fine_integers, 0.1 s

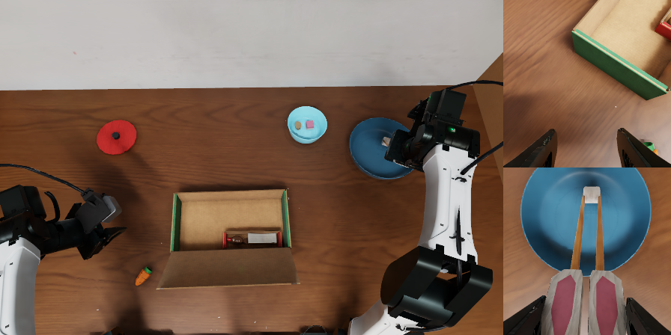R 422 -406 191, 36 -14 -92, -39 -92 -1, 50. L 273 261 161, 38 -52 -77, -80 -59 1, 39. Camera 78 -32 896, 41 -2 -91, -2 -100 1
42191,-40593,19146,29514,-5985,5934,4963,27280,26126,16088,24001,-12063,8685,3920

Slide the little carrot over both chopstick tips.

42574,-39997,22078,29473,-5984,6086,4706,27291,26130,16090,24003,-12071,8697,3958
